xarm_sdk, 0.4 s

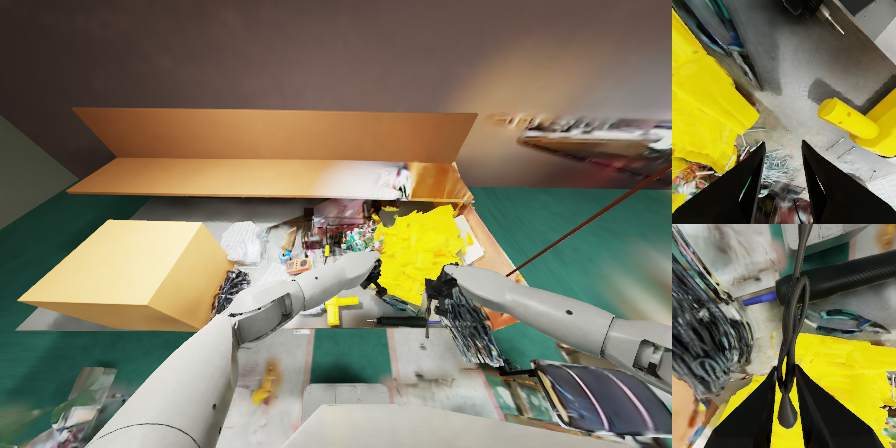R 463 -355 116, 0 0 -100, 26 96 0, 23. L 532 -81 97, 2 0 -100, -54 84 -1, 43. Base. Camera 159 59 943, 66 0 -75, 0 -100 0
right.set_servo_cartesian([462.9, -355.1, 116.2, -179.8, 0.1, 164.8])
right.set_gripper_position(213)
left.set_servo_cartesian([532.4, -80.5, 97.2, -179.2, 0.8, -147.2])
left.set_gripper_position(405)
base.move(0.0, 0.0, 0.0)

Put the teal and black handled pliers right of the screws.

right.set_servo_cartesian([463.0, -355.3, 116.2, -179.7, 0.2, 164.7])
right.set_gripper_position(83)
left.set_servo_cartesian([491.0, -164.0, 71.3, -179.8, 0.3, -128.6])
left.set_gripper_position(413)
